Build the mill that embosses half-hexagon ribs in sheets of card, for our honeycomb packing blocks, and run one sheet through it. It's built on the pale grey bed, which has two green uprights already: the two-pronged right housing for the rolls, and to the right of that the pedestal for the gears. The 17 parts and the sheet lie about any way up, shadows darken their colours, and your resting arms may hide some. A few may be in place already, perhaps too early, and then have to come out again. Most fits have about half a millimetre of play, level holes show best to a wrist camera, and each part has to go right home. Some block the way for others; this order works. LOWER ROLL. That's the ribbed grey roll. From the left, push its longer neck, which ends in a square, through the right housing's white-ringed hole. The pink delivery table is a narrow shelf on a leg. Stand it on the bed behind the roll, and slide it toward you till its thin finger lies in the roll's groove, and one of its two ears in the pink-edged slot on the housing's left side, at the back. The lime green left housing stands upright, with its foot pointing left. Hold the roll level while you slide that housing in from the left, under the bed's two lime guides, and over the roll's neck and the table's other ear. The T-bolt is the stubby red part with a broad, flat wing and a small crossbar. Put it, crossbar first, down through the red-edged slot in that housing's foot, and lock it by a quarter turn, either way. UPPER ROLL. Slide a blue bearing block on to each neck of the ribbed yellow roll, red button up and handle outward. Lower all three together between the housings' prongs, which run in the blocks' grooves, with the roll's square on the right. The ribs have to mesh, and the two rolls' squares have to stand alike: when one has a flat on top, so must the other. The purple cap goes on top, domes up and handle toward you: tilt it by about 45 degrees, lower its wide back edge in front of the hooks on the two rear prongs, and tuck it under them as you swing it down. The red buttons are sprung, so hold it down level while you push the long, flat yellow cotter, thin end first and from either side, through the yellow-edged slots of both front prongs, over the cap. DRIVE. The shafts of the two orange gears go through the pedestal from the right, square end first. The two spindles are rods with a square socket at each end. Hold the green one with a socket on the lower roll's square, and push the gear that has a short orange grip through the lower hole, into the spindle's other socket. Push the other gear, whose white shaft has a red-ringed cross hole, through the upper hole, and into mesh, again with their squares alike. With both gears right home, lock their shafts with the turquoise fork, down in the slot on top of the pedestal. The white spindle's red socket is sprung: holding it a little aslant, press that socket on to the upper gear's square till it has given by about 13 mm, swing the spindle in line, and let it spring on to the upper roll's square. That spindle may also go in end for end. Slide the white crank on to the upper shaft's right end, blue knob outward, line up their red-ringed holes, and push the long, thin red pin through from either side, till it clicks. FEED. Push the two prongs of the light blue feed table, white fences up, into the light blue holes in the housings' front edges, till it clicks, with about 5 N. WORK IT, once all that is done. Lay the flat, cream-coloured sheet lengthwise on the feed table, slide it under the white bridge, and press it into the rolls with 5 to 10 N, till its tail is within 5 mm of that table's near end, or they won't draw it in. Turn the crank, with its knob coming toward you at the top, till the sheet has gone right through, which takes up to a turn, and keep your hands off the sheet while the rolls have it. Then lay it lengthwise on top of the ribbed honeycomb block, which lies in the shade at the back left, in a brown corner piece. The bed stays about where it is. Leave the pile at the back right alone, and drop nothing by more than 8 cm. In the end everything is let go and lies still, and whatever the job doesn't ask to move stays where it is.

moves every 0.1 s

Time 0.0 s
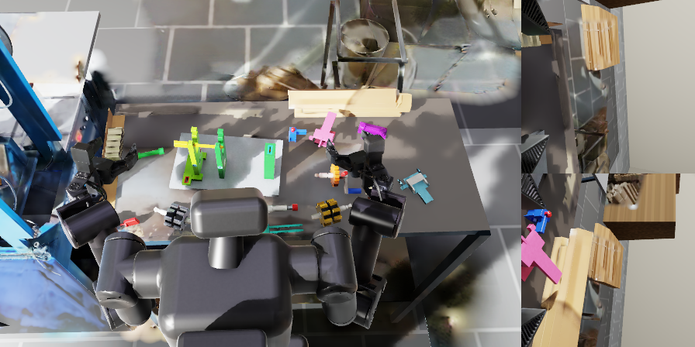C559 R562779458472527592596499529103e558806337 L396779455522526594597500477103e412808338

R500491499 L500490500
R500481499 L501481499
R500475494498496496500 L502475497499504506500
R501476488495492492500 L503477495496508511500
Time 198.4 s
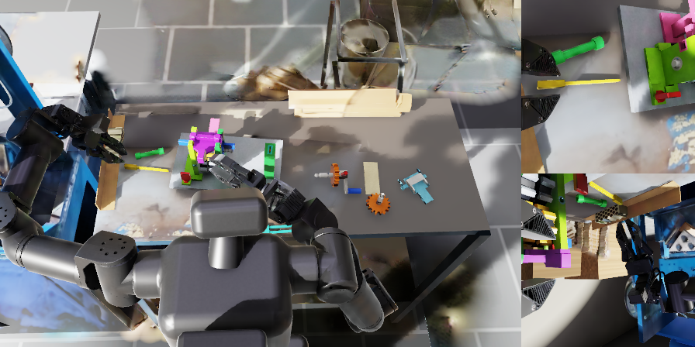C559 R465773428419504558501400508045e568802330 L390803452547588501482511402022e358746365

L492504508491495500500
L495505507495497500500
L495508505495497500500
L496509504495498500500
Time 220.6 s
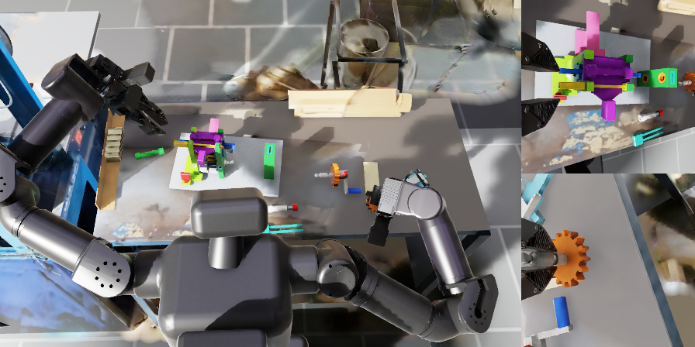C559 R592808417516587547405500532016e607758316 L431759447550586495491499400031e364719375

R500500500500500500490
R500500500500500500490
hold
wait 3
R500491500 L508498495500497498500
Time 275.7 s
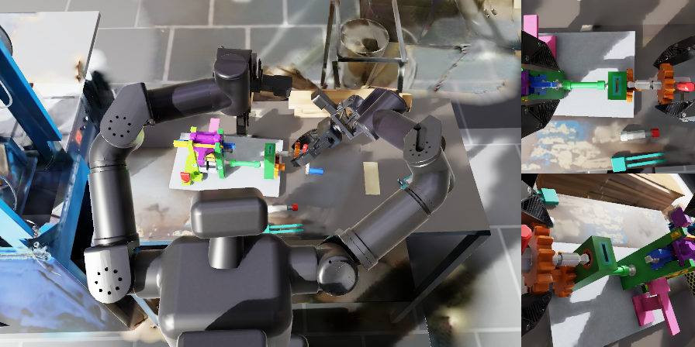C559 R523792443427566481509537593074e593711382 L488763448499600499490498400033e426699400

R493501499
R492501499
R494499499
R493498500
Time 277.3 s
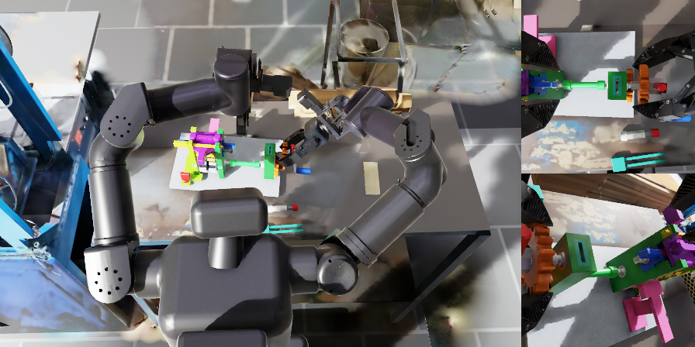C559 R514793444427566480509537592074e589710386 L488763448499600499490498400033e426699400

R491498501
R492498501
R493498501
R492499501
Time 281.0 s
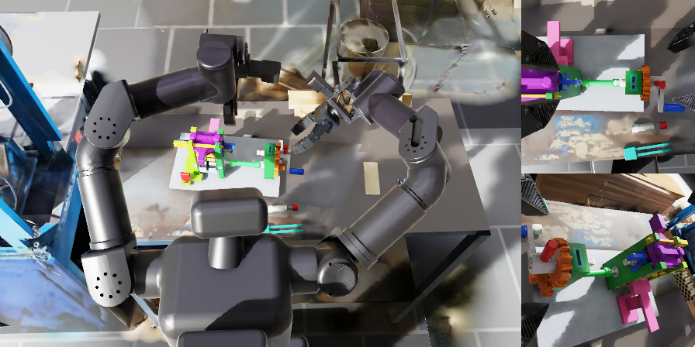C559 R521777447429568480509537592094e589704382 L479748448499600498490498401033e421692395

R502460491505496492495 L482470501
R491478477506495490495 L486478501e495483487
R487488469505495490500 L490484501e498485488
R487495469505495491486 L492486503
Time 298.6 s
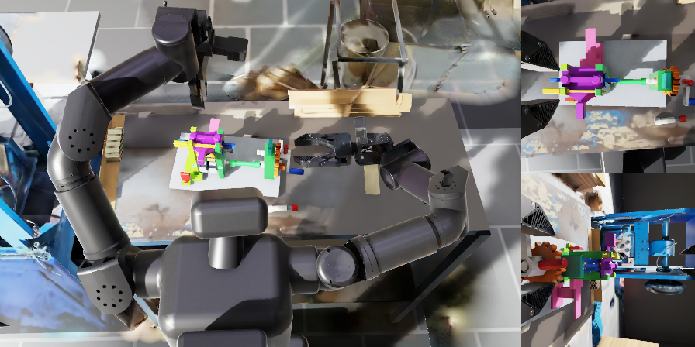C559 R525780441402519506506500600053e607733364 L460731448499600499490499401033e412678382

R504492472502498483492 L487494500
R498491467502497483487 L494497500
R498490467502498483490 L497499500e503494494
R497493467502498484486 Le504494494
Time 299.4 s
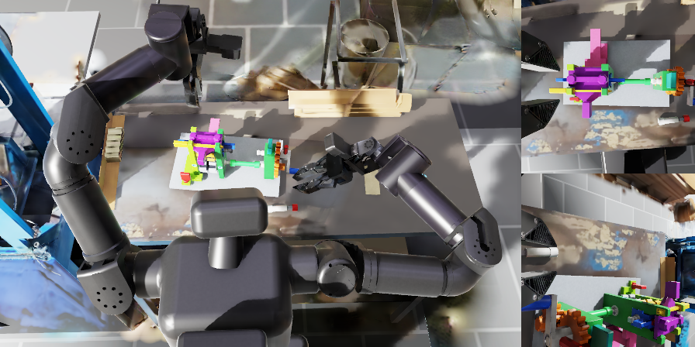C559 R525787416425566500499498600027e613738341 L458730448499600499490499401033e411677380

R499530491500497482500
R499533495500497482500
R498531496499497484500 Le504495496
R498523497499497489500 Le505495495
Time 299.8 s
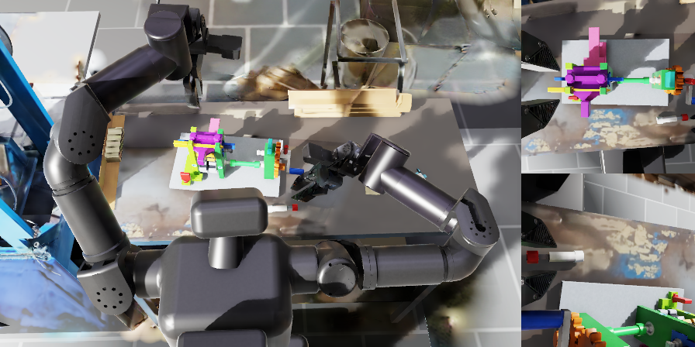C559 R525799415442581498496499600027e613732348 L458731448499600498490498401033e412676380

R497518498499498493500 L499498501
R497517498499499495500
R497516497499499495500
R498513497500499496500
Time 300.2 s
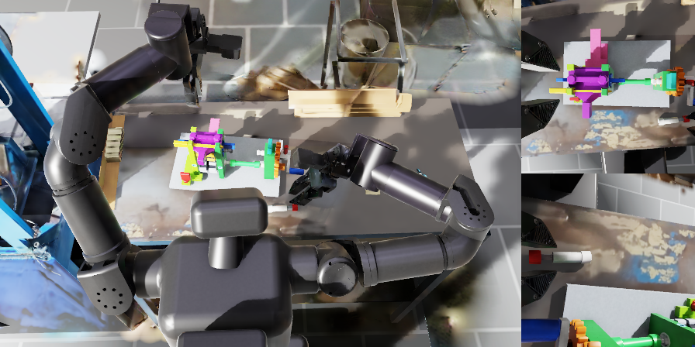C559 R524805415448585498495500600027e611728354 L458730448499600499490498400033e412676379

R498510498
R499508498499500498500
R498507499
R497506500
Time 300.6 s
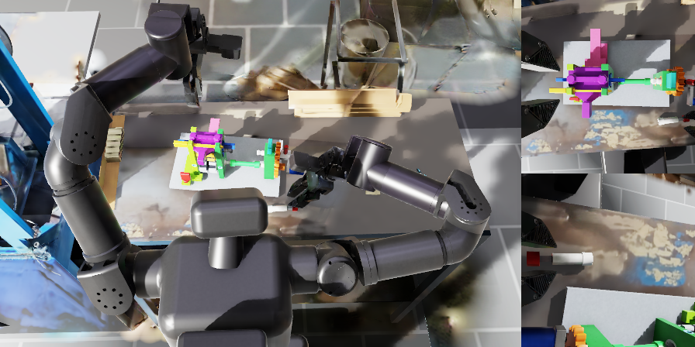C559 R523808414450586497494500600027e610727356 L458730448499600499490498400033e413675379

R497507499
R497506499
R498504499
hold
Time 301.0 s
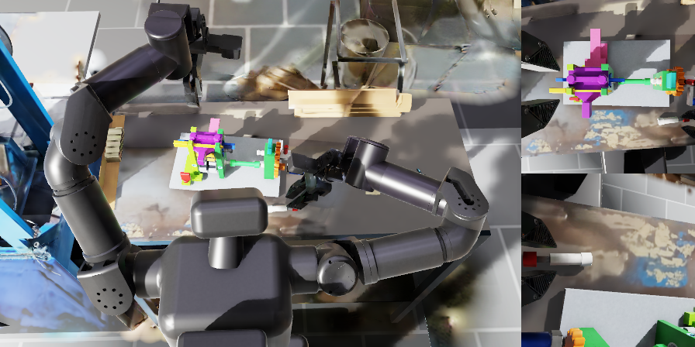C559 R522810414450587497494500600027e610726358 L458730448499600499490498400033e413675379

hold
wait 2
R498503500
R497506500
R495511499
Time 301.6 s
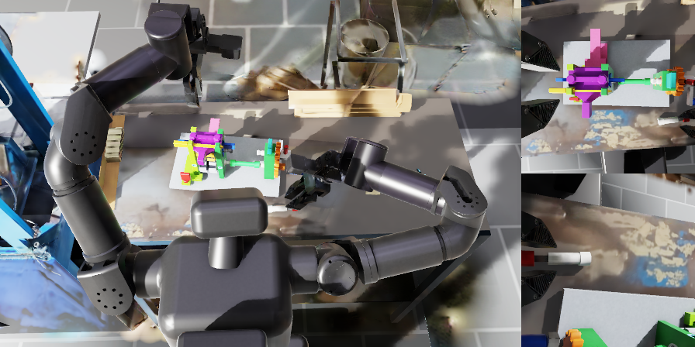C559 R521812415450586497494500600027e609726359 L458730448499600499490498400033e413675379

R494513499
R495509498
R496507499
R496507500
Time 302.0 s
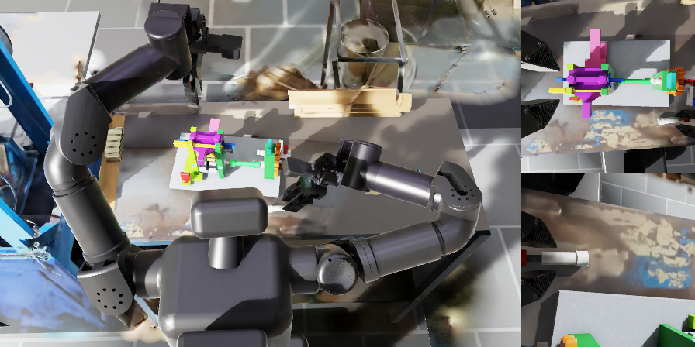C559 R519815414450587497494500600027e608725362 L458730448499600499490498400033e413675379

R497507499
R497507498
R496507499
R496507499
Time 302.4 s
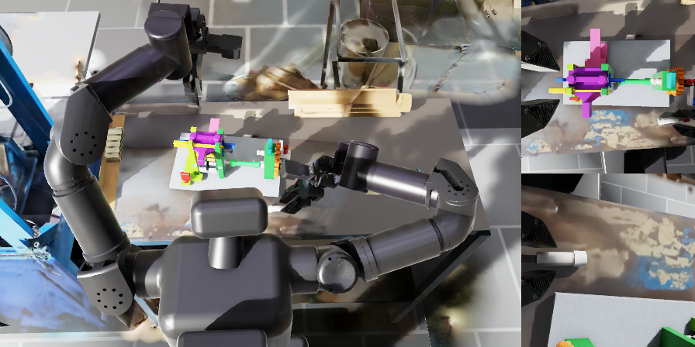C559 R517818414450587497494500600027e607725364 L458730448499600499490498400033e413675379

R498505499
R499502500500500500479
R500501500501500501479
R500500500501500501486
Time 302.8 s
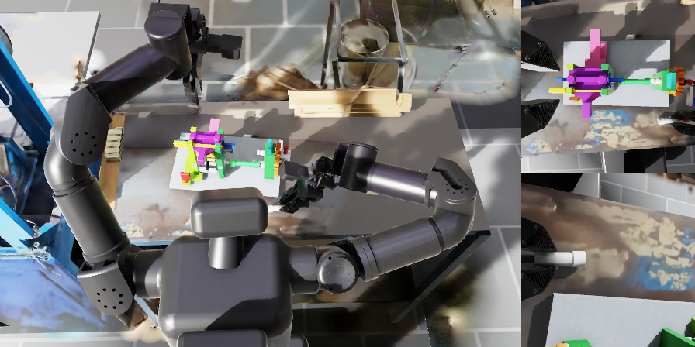C559 R517819414449586497494500600017e607725365 L458730448499600499490498400033e413675379

R500500500500500500490
R500500499500500499490
R500500500500500500490
hold
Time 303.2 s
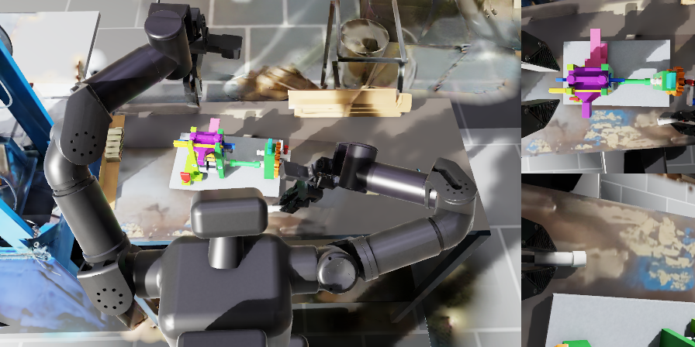C559 R517819414450586497494500600017e607725365 L458730448499600499490498400033e413675379

hold
hold
hold
R500491500
R500481500
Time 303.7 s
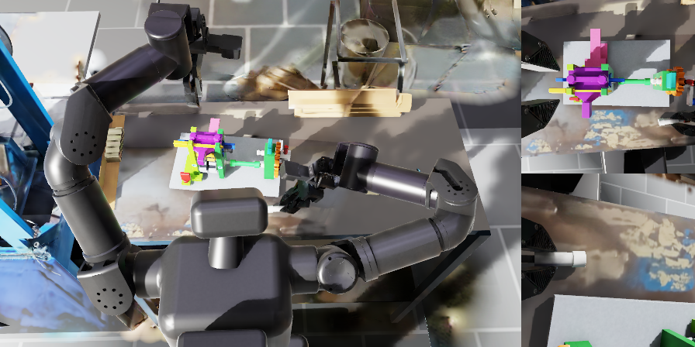C559 R517817414450586497494501600017e607725364 L458730448499600499490498400033e413675379

R498460502
R498446503
R488442510503495500490
R480444515502492500490
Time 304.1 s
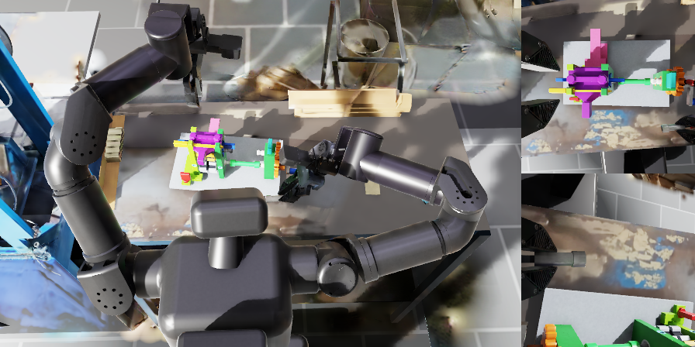C559 R515798414450586493491502600017e606719363 L458730448499600499490498400033e413675379

R470452521502491499490
R464458525503491500490
R464474523502491500490
R466487521501493500490
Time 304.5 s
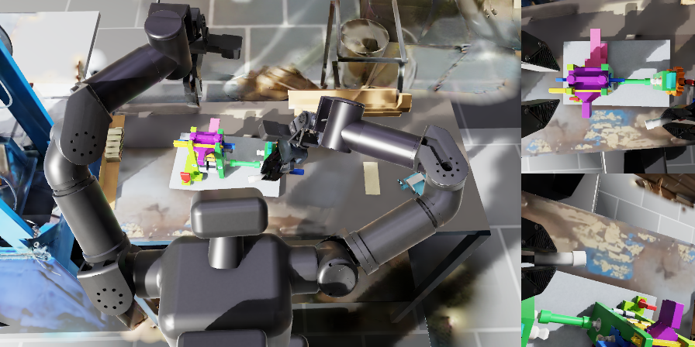C559 R501784423451586490479500598017e596708376 L458730448499600499490498400033e413675379

R467495517500494499490
R479496510500496499490
R480504511500496500490
R476510515500495500490
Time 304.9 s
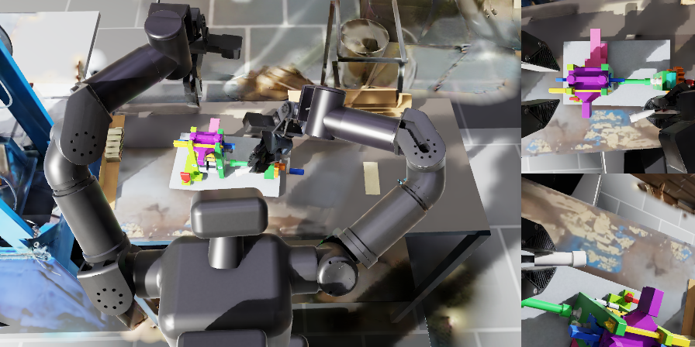C559 R492784429452587487473500596017e587705385 L458730448499600499490498400033e413675379

R474513515499494500490
R481509510499496500490
R489506512
R492504514500498500490
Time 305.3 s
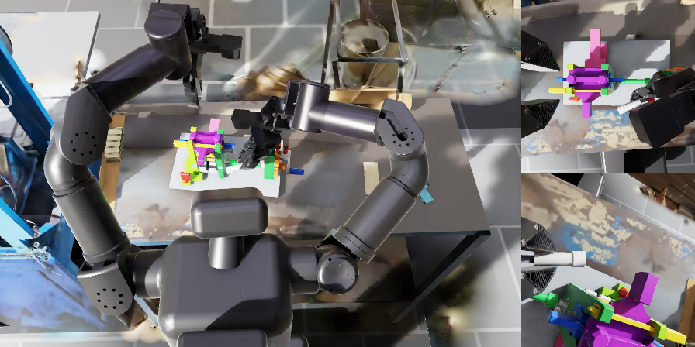C559 R486788434453587484469501595017e579706392 L458730448499600499490498400033e413675379

R493504514
R494503511
R495502508500498500490
R496501506
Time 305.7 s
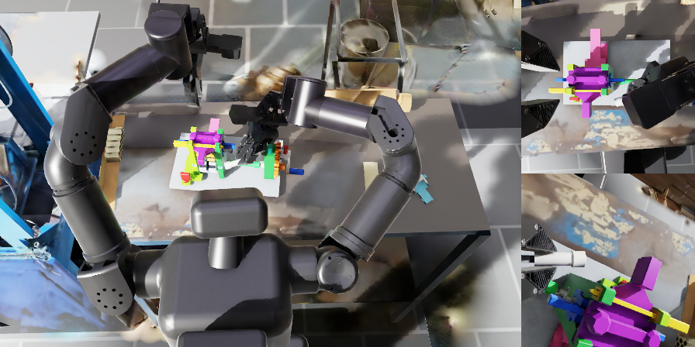C559 R484789439453587483467501594017e576707395 L458730448499600499490498400033e413675379

R497501506
R498500506
R499500507
R499500506
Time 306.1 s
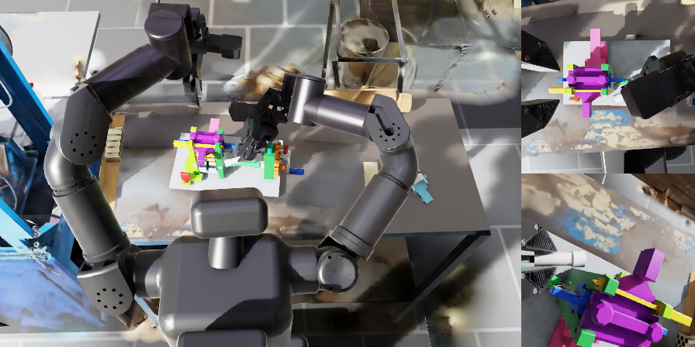C559 R484789441453587483467501594017e574708396 L458730448499600499490498400033e413675379

R498500504
R498500501
R498499499
R498499499
R498499499
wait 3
R500500501504502500490
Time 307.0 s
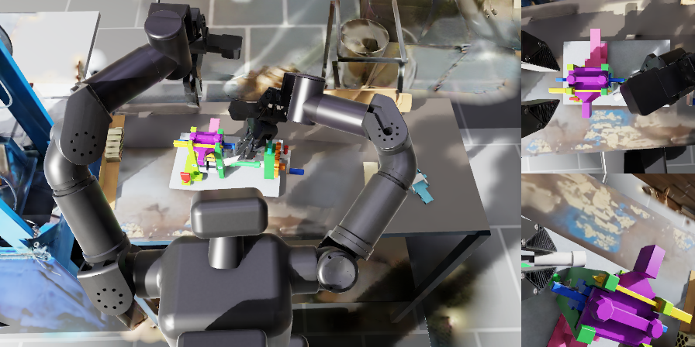C559 R484790442453587484467500594017e574708396 L458730448499600499490498400033e413675379

R501500502508505500490
R503499503506507499490
R504499503502507500490
R504499504500506500490
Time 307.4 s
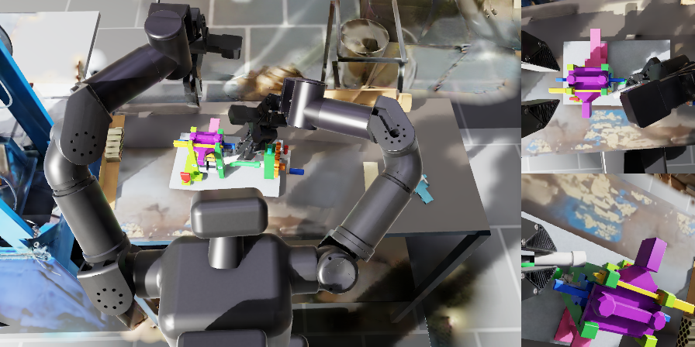C559 R484790443452588493475494597017e576707394 L458730448499600499490498400033e413675379

R505499505500507500490
R504498505500506500490
R505498504500505500490
R506499504501505501490
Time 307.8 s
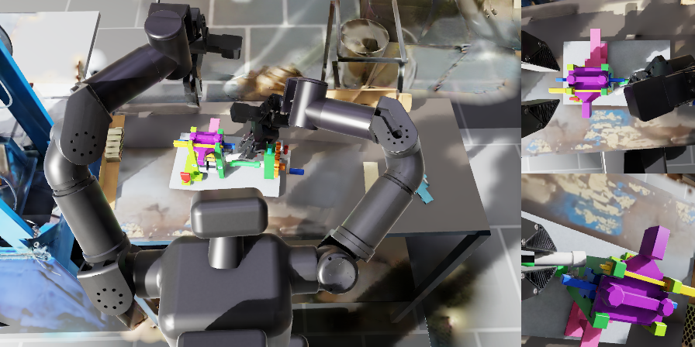C559 R485789444452588497482494598017e578706393 L458730448499600499490498400033e413675379

R508499504501505501490
R507499503500504500490
R507499502
R508500502
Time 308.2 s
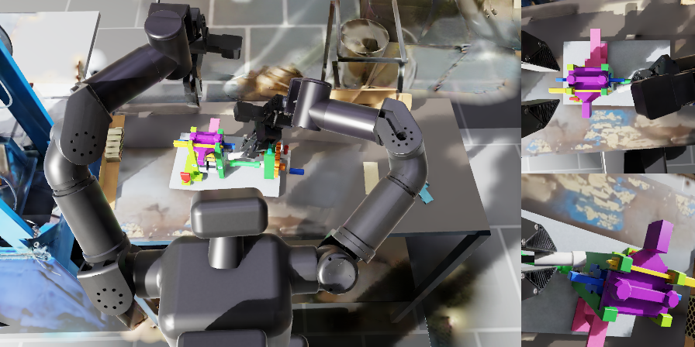C559 R487789445451587499486494599017e579706392 L458730448499600499490498400033e413675379

R509500502
R509500502
R509500502
R508500501
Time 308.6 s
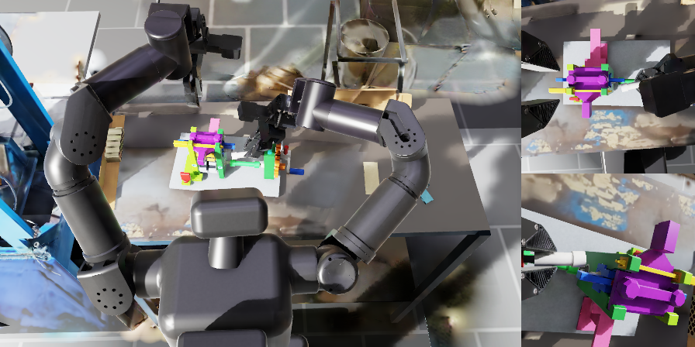C559 R490789446451587499486494599017e581707391 L458730448499600499490498400033e413675379

R506500503500508500490
R504499504500515501490
R502499504500516500490
R501499505500514500490
